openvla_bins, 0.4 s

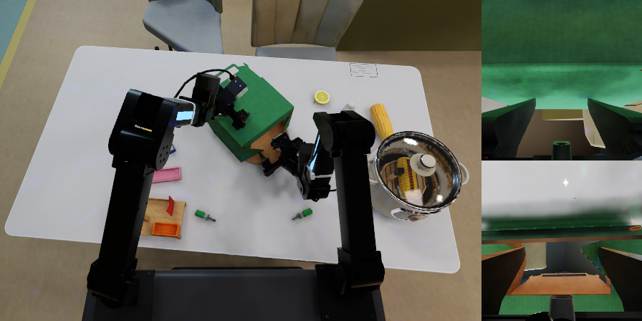R 101 -41 978, -54 -47 70, -80 53 -27, 83. L -2 -169 922, 59 -16 79, -62 -71 32, 70. Camera 912, 0 -40 -92

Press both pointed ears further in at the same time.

115 115 134 135 119 120 255 128 128 128 128 128 128 213
